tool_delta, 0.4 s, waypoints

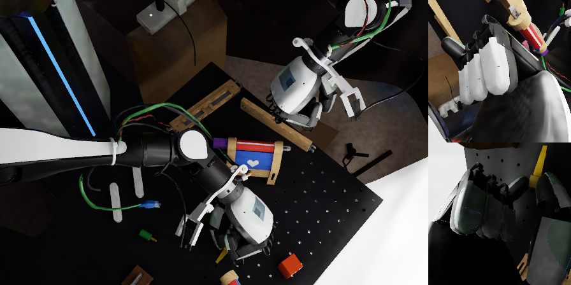R 30 894 173, -7 99 -9, -86 -1 51, 10, tips 38 89 68, 39 54 71, 23 75 4, 40 72 -8, 55 70 -19. L 200 803 423, 35 93 13, -85 38 -36, 22, tips 18 -97 81, 18 -47 81, 14 -73 18, 31 -73 7, 48 -74 -3. Camera 913, 0 91 41, 100 0 0

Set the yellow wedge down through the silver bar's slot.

R450487437508451483490m500500500 L500500500500500500505t500500500i500500500
